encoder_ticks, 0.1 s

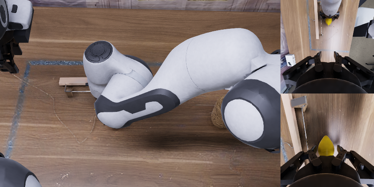R joints 12 42 31 -107 -33 140 108, 468 170 33, 0 0 -100, -100 0 0, 74. L joints -8 -9 23 -127 4 118 58, 480 390 312, 0 1 -100, -100 0 0, 47. Camera -11 77 1036, 47 -1 -88, -1 -100 0
2184,2522,2405,825,1674,3640,3275,74,1959,1940,2310,606,2098,3391,2707,47

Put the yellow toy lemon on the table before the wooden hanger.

2182,2523,2407,826,1675,3643,3270,74,1959,1940,2310,606,2098,3391,2707,47
